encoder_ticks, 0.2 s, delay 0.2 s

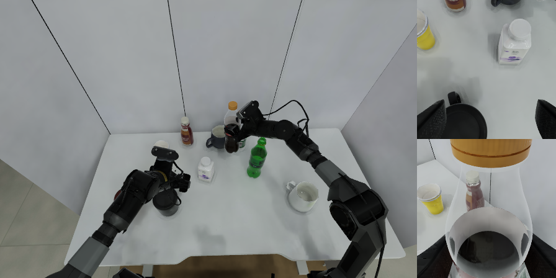R joints 24 107 -97 42 34 -51, 472 -23 259, 59 65 -48, 75 -66 1, 61. L joints -26 67 -61 5 52 -10, 288 184 214, 54 -20 -82, -31 -95 2, 81. Camera -63 68 844, 63 0 -78, -2 -100 -2
2325,3269,939,2529,2431,1465,61,1753,2813,1348,2103,2644,1938,81

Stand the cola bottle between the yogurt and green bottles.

2401,3287,985,2531,2275,1495,51,1753,2813,1348,2103,2644,1938,82
